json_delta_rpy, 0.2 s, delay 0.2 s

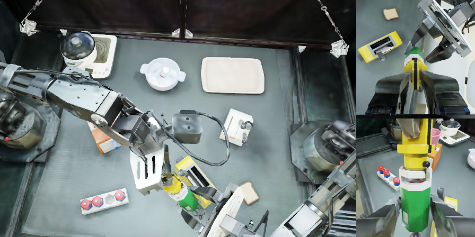R -201 -44 219, 44 73 -53, 86 -51 2, 38. L -177 -6 299, -26 -47 -84, -91 -16 37, 10. Camera -305 -25 877, 41 1 -91, 7 -100 2

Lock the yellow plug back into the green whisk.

{"right": {"position": {"x": -0.5, "y": 0.0, "z": 0.1}, "grip": 0.00}, "left": {"position": {"x": -1.0, "y": -2.1, "z": -3.5}, "grip": 0.00}}
